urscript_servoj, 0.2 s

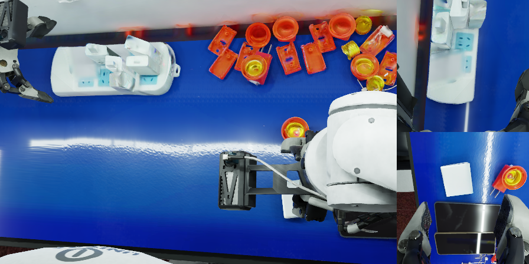R joints 4 -24 -23 -135 -27 -17 53, 229 -126 136, -1 37 -93, 100 3 0, 78. L joints 7 -27 18 -75 58 -53 18, 418 291 118, 6 -67 -74, -100 -10 0, 118. Camera 155 -201 848, 19 29 -94, 6 -96 -29
servoj([0.0704, -0.4247, -0.4094, -2.3597, -0.4721, -0.2886, 0.9216]) # right
rq_move(90) # right
servoj([0.1146, -0.4798, 0.3070, -1.3059, 1.0094, -0.9295, 0.3204]) # left
rq_move(4) # left

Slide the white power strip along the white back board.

rq_move(89) # right
servoj([0.1130, -0.4791, 0.3032, -1.3071, 1.0056, -0.9315, 0.3217]) # left
rq_move(3) # left
